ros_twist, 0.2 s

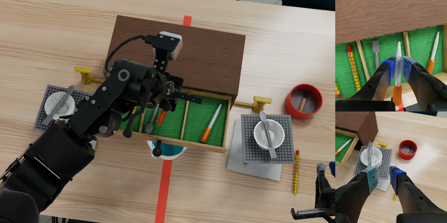R 224 -270 251, 83 23 -51, 26 -97 0, 13. L 342 6 170, 30 -25 -92, -21 -96 19, 6. Camera 66 -31 899, 31 5 -95, 16 -99 0

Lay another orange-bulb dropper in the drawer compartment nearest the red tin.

right_twist: {linear: {x: 0.000, y: 0.000, z: 0.000}, angular: {x: 0.00, y: 0.00, z: 0.00}}
right_gripper: {position: 0.013}
left_twist: {linear: {x: 0.003, y: -0.213, z: -0.084}, angular: {x: -0.44, y: 0.08, z: -0.23}}
left_gripper: {position: 0.000}
